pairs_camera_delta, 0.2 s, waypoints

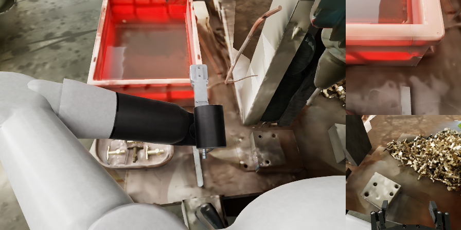R 642 37 549, -29 -33 90, 94 -28 20, 69. L 61 55 780, -4 11 99, 100 -6 5, 23. Camera 705, 1 -53 -85

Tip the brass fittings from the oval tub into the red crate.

L: position x=-1 y=-15 z=-24 rotation rx=-0.1 ry=+1.3 rz=+2.1 grip=+8
